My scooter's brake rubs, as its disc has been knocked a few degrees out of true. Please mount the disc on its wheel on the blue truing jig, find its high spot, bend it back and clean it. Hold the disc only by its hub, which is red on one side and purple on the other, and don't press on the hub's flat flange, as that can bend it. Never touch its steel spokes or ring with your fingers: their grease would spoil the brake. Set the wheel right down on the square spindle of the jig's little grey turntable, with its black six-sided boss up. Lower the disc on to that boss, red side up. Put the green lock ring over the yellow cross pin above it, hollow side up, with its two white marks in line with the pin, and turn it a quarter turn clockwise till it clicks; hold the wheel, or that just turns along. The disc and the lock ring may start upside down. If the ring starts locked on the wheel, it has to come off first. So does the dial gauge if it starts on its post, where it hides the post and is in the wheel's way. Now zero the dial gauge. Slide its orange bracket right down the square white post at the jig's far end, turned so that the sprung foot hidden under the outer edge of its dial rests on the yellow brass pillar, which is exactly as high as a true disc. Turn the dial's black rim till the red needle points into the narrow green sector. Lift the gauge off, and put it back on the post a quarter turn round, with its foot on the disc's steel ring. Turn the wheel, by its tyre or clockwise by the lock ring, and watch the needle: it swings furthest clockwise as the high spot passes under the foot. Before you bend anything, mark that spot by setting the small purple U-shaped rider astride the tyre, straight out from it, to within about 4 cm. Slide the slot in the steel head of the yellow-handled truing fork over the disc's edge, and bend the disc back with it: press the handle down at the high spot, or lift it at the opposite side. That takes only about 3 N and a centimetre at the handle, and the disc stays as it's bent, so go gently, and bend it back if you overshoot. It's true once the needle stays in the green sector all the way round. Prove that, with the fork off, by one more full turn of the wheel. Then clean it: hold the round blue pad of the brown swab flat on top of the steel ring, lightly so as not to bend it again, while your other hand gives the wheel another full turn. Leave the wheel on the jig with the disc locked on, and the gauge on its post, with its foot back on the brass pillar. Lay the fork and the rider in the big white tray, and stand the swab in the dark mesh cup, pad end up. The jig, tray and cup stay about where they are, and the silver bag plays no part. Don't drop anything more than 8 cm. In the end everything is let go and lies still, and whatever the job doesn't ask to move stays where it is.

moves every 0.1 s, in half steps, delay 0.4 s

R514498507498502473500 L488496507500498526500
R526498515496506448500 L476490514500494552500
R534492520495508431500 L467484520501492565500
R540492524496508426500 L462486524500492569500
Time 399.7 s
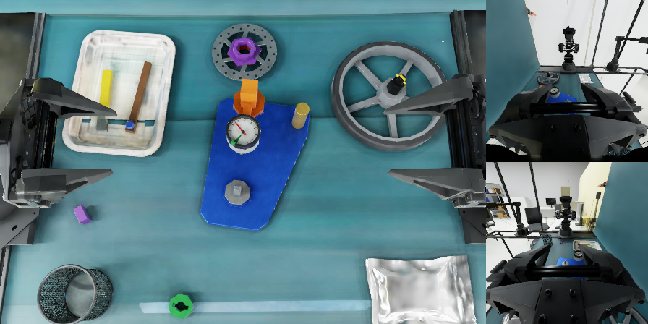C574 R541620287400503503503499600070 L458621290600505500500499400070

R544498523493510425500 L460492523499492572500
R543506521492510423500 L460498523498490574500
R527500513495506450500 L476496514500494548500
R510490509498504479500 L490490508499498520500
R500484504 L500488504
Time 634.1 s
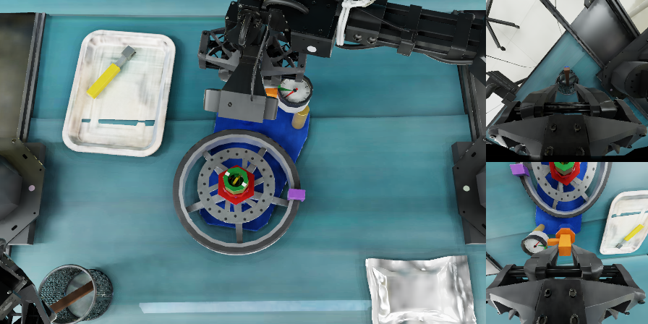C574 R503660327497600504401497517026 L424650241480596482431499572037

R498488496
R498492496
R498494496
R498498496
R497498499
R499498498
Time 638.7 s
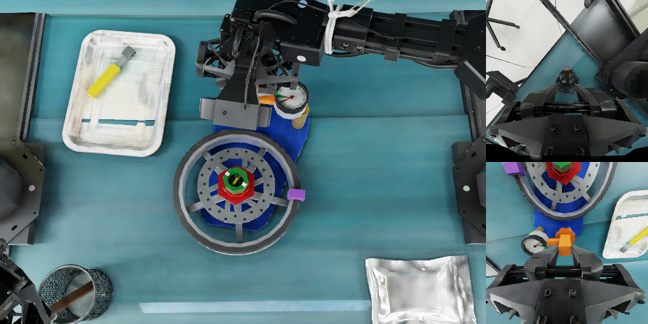C574 R503666326500600503402499517026 L424650241480596482431499572037

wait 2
R500500500499500498520 L540506518507466501500
R500500500499500498520 L582512537512430502500
R496460502499500503516 L612516551514412503500
R491420504 L620516555514412503500
R516414496500508504500 L617514553514416503500
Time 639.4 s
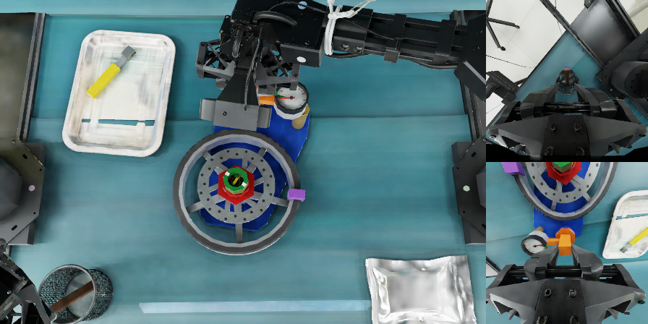C574 R503666326500600504402499517027 L425650241480596482429498570037

R543422493500514506500 L618512555514418503500
R583438487502532516500 L620510555513422501500
R614452483504546526500 L620510555512424502500
R629460483505554533500 L620508555512426502506
R635470486503558533500 L620506555512428502506
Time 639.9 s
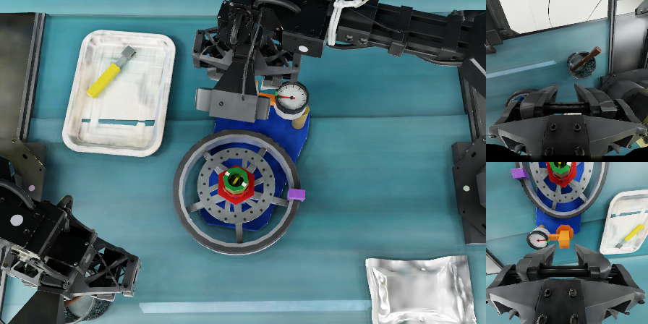C574 R503657326499600504402498520044 L447653251488598482401490511037

R636474483498558533500 L619506557513432501500
R636480483496558532500 L619506557513434501500
R634482484494558533500 L619506557512434502500
R633484482494558533500 L619504559511436500500
R631486483492560534500 L617506558511438500500
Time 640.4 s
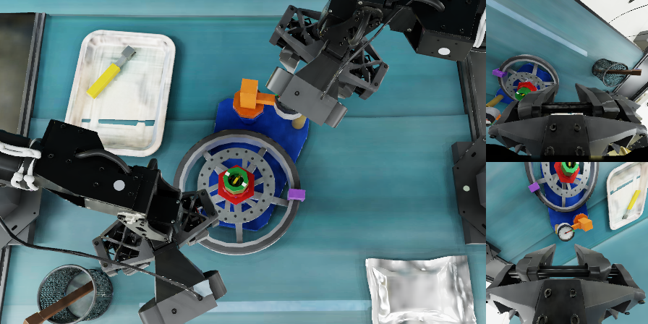C574 R526647321480597511418477553044 L473656262494599486413488452043

R629488483490560534500 L617508558512440497500
R583500492493538520500 L614516557512440497500
R538512497496518506500 L612520558512442497500
R508518499494506496500 L594522550511452495500
R503518501496502495500 L578520542509462496500
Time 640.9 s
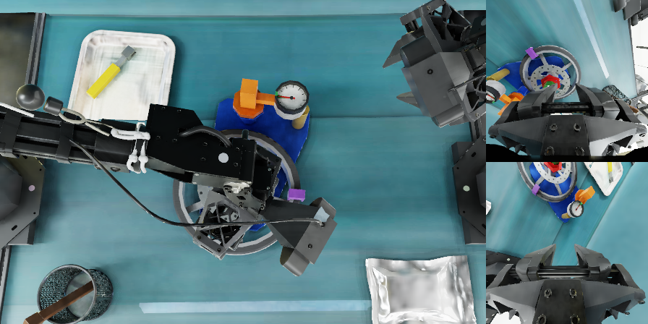C574 R555639316459588522460461583044 L499660274496600492450491414043

R501518502495502493500 L547518526507480495500
R501518502495502493500 L522516512504492494500
R498514501496502495500 L511502506503498492500
R501510502 L508490503502500495500
R501506502 L503488503
